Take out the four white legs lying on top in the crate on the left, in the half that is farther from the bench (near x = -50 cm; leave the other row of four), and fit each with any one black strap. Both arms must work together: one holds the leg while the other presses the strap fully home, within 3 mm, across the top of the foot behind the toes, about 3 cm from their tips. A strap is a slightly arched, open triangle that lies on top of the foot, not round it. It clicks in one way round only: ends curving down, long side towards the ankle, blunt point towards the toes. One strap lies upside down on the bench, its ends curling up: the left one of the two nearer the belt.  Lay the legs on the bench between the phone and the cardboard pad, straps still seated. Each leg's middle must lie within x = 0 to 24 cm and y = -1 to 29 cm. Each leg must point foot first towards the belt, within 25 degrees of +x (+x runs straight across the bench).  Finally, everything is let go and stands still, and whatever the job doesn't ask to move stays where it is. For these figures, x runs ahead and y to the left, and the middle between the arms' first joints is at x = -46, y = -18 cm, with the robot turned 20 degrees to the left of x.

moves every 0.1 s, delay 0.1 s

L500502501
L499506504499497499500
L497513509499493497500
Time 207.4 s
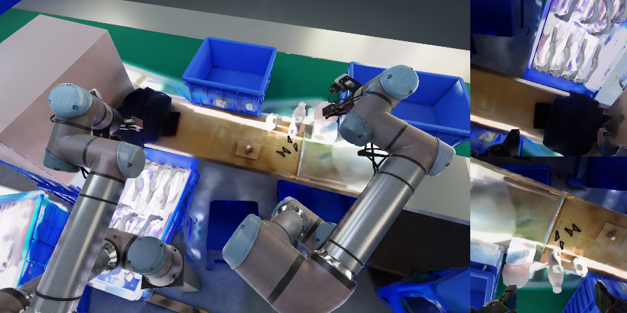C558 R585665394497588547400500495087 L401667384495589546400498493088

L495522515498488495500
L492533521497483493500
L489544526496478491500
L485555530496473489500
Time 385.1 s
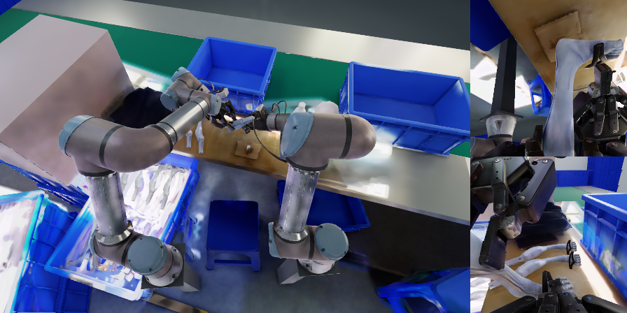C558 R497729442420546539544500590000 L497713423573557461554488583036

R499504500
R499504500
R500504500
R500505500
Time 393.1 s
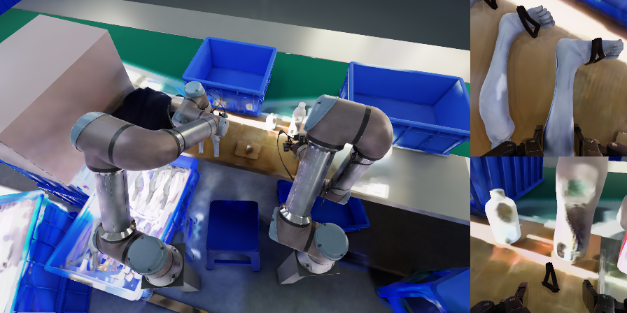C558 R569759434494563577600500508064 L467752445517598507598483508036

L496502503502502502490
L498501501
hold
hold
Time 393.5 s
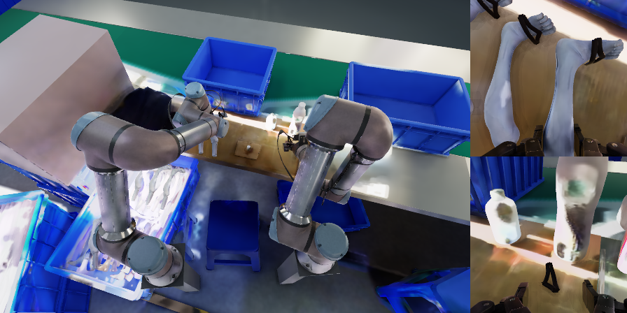C558 R569759434494563577600500508064 L466752447514599509599485505036

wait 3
L500506500
L501512500
L501514500
L501517500
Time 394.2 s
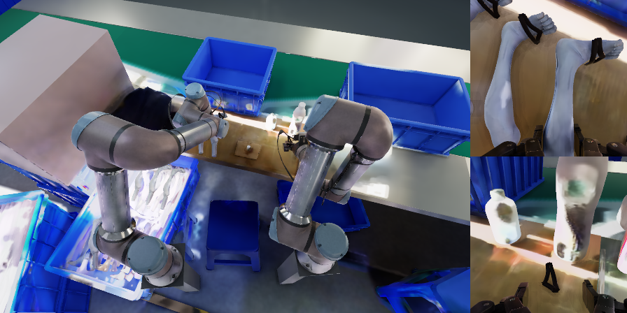C558 R569759434494563577600500508064 L466754447514599509599485505036

L500517500
L500516500
L500513500
L500509500
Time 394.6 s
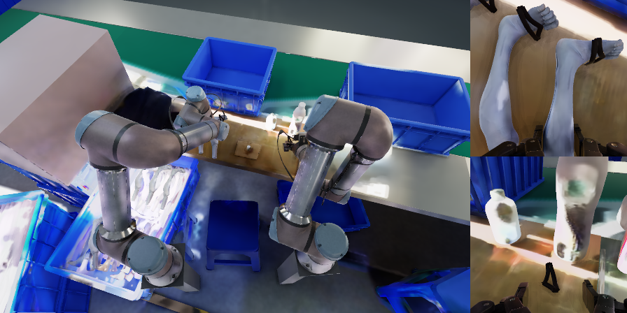C558 R569759434494563577600500508064 L466758447514599509599485505036

L500506500
L500503500
hold
L500501500500500500514
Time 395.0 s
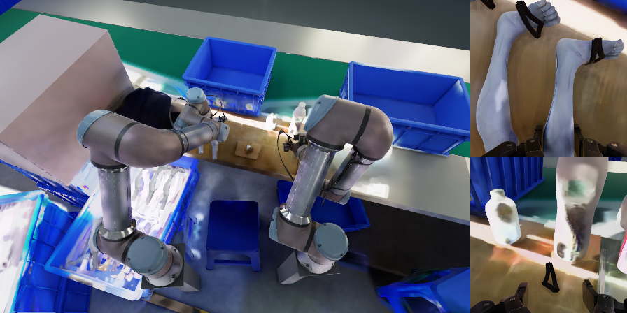C558 R569759434494563577600500508064 L466759447514599509599485505036

L500500500500500500509
L500500500500500500509
L500499500500500500509
L500499500500500500508
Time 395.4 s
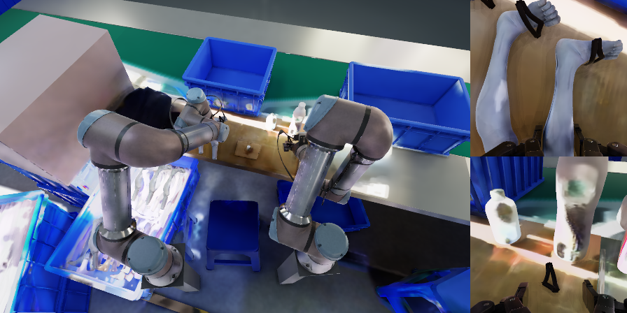C558 R569759434494563577600500508064 L466760447514599509599485505042

hold
hold
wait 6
L500477500
L500455500
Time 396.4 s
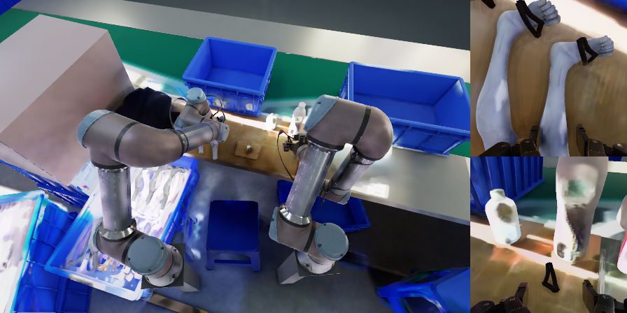C558 R569759434494563577600500508064 L466759446514599509599485505045

L500434500
L500420500
L489416491497492499500
L478415481495485498500
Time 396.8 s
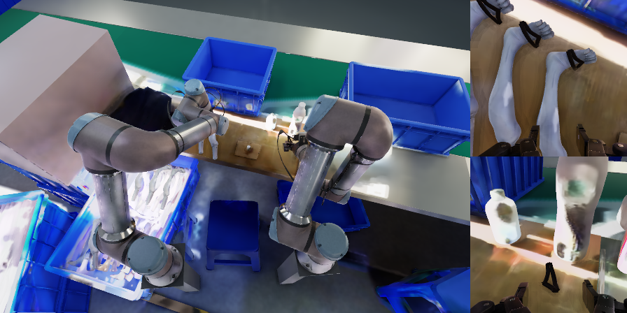C558 R569759434494563577600500508064 L466746447514599509599485505045

L478436481495486498500
L471437475495484497500
L467437472495484497500
L461431468496487498500
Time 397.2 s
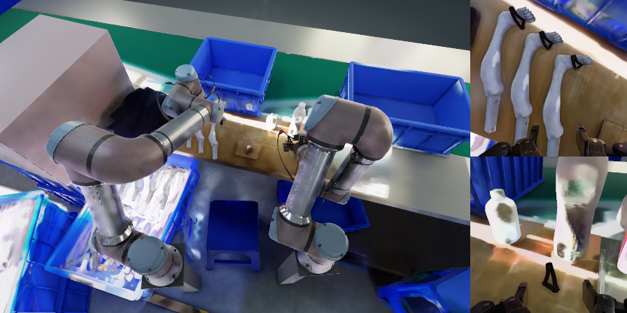C558 R569759434494563577600500508064 L461728442515599507597484517045

L457425465497491498500
L466442472498494499511
L465440471499497499511
L464438470499499500511
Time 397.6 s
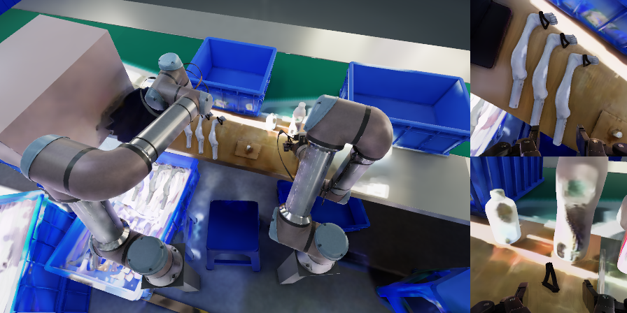C558 R569759434494563577600500508064 L451712435516599505595483526045

L471451476500500500511
L479465483500500500505
L488480490
L494490495
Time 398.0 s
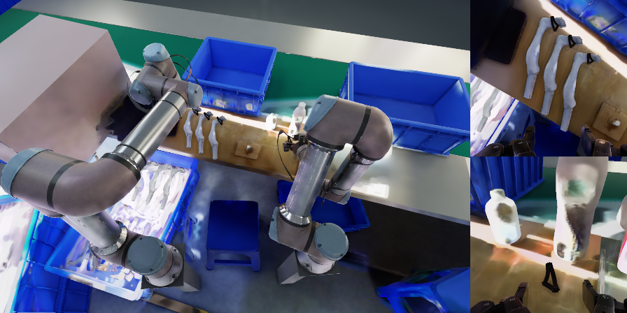C558 R569759434494563577600500508064 L444700430516599505595483527056

L497496498
L498498499
hold
hold
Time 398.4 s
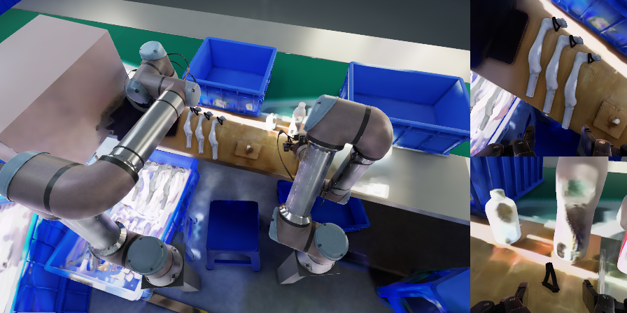C558 R569759434494563577600500508064 L443698429516599505595483527056

hold
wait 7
R500501501500500500460
R500501503500500500460
R500502504500500500460
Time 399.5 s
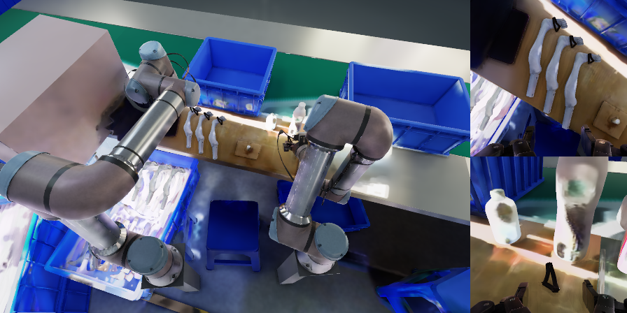C558 R569759434494563577600500508064 L443698429516599505595483527056

R500502505
R500503505500500500467
R500503505500500500484
R500503504
